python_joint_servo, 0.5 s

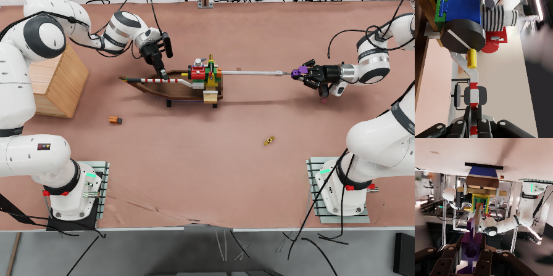R joints -20 32 2 -134 72 84 10, 405 -372 154, -1 100 5, -100 -1 -4, 24. L joints 5 60 -30 -84 -37 72 45, 378 165 178, -88 -47 2, 2 -1 100, 12. Camera -225 8 1027, 37 -1 -93, -2 -100 0
right.servo_j([-0.352, 0.556, 0.031, -2.345, 1.255, 1.463, 0.176])
right.gripper.move(0.024)
left.servo_j([0.094, 1.047, -0.520, -1.462, -0.647, 1.264, 0.790])
left.gripper.move(0.012)

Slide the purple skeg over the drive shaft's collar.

right.servo_j([-0.341, 0.542, 0.059, -2.369, 1.300, 1.497, 0.173])
right.gripper.move(0.000)
left.gripper.move(0.000)
